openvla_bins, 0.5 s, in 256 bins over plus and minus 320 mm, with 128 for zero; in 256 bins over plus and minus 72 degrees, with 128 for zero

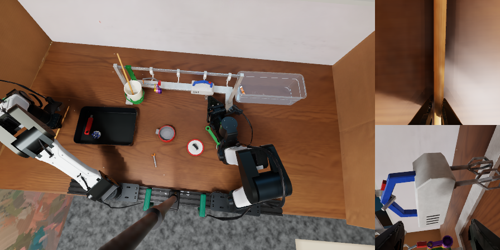R 96 -97 809, -29 -82 48, 5 49 87, 52. L -616 4 903, 0 34 94, 99 15 -5, 6. Camera 871, 1 -34 -94

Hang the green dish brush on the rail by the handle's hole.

131 136 127 111 150 77 140 128 128 128 128 128 128 0
